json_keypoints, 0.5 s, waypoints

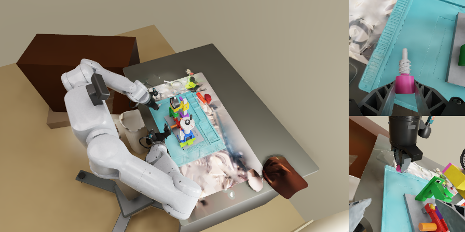R 273 32 101, 39 86 -31, 85 -21 48, 81. L 324 207 46, 40 12 -91, 30 -95 1, 21. Camera 68 -577 1118, 26 51 -82, 89 -45 0
{"right": {"points": [226.1, -71.7, 139.2, 230.4, 42.7, 77.1, 316.4, 21.1, 125.7]}, "left": {"points": [275.9, 192.3, 154.8, 330.4, 186.9, 46.0, 318.0, 226.3, 45.7]}}

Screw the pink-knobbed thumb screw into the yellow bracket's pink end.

{"right": {"points": [226.1, -71.8, 139.2, 229.9, 42.7, 76.7, 317.1, 20.8, 125.9]}, "left": {"points": [301.6, 228.0, 184.4, 343.0, 192.7, 76.7, 349.5, 217.2, 74.2]}}
